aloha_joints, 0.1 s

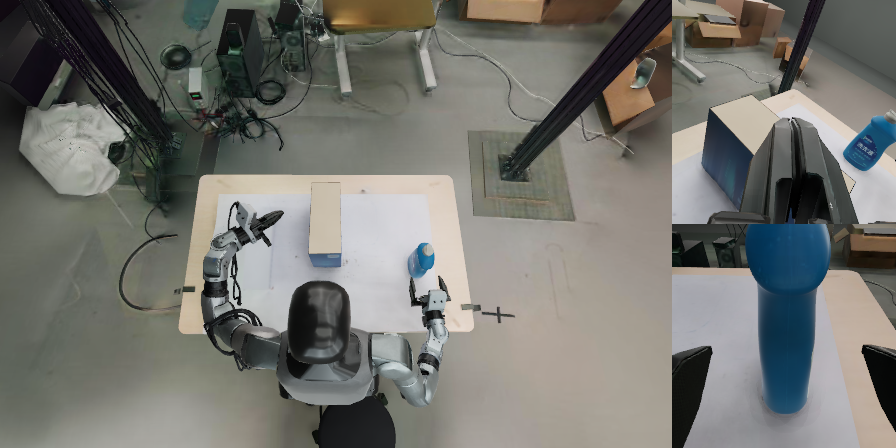R joints 12 -23 -14 16 31 -25 32, 226 -304 113, 98 8 -20, 8 -100 -2, 82. L joints -38 54 11 -4 -59 48 -41, 353 142 311, 61 -78 -12, -74 -62 25, 0. Camera -17 -9 1191, 37 0 -93, 3 -100 2
[-0.657, 0.939, 0.200, -0.068, -1.030, 0.844, -0.709, 0.00, 0.211, -0.407, -0.241, 0.284, 0.533, -0.434, 0.564, 1.00]

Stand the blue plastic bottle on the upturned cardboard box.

[-0.657, 0.939, 0.200, -0.068, -1.030, 0.844, -0.709, 0.00, 0.149, -0.410, -0.230, 0.322, 0.512, -0.406, 0.541, 1.00]
